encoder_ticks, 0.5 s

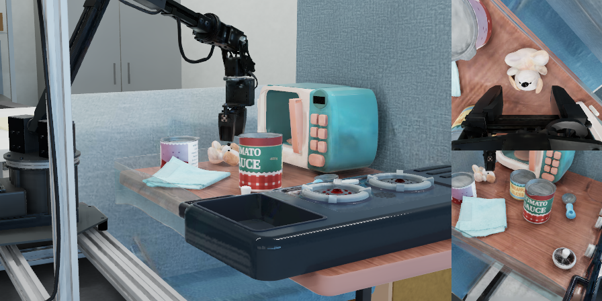R joints 25 31 -13 1 71 68, 369 176 58, -1 1 -100, 70 72 0, 51. Camera -168 -903 245, 43 89 -18, 90 -44 0
2333,2406,1904,2064,2852,2826,51

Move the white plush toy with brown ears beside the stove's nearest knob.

2332,2444,1910,2062,2809,2827,51
